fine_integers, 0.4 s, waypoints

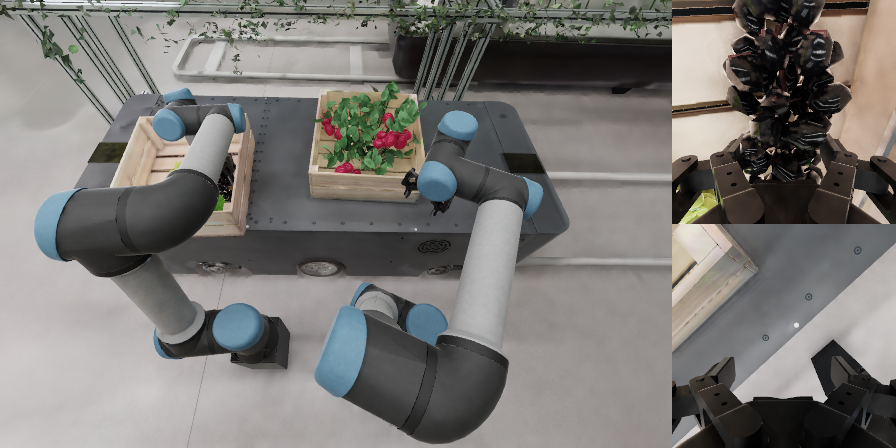R 331 -254 142, 0 1 -100, -69 -72 0, 85. L 478 389 49, -34 -21 -92, 4 -98 21, 61. Camera -151 9 832, 51 -2 -86, 0 -100 2
33083,-25433,14185,-29085,11700,100,8499,47826,38911,4864,28823,109,-5103,6081

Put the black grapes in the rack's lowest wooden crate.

33075,-25429,14171,-29084,11700,105,8500,47840,39039,8274,28922,119,-5063,2104
